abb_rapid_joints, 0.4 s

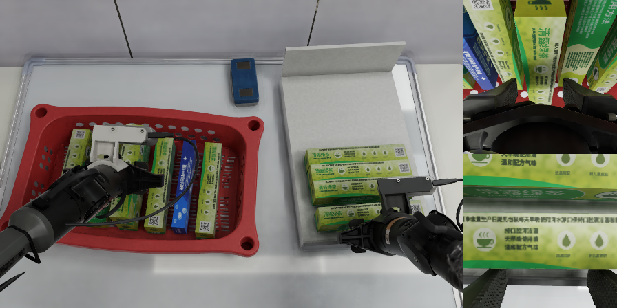R joints 21 75 -24 -17 26 30, 225 -259 75, 32 1 -95, 3 -100 0, 65. L joints -24 90 -47 28 24 -44, 342 182 109, 52 -6 -85, 11 99 0, 54. Camera 7 0 868, 43 -1 -90, -3 -100 0
T_ROB_R: MoveAbsJ [21.0,74.6,-24.3,-17.1,25.6,29.6], vmax, fine, tool0;
T_ROB_R: g_MoveTo 64.6;
T_ROB_L: MoveAbsJ [-24.5,89.8,-46.6,28.4,23.6,-43.6], vmax, fine, tool0;
T_ROB_L: g_MoveTo 54.2;

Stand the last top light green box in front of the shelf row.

T_ROB_R: MoveAbsJ [17.5,83.4,-33.4,-13.7,24.2,23.6], vmax, fine, tool0;
T_ROB_R: g_MoveTo 65.1;
T_ROB_L: MoveAbsJ [-24.6,93.2,-42.9,38.8,18.2,-54.7], vmax, fine, tool0;
T_ROB_L: g_MoveTo 50.4;
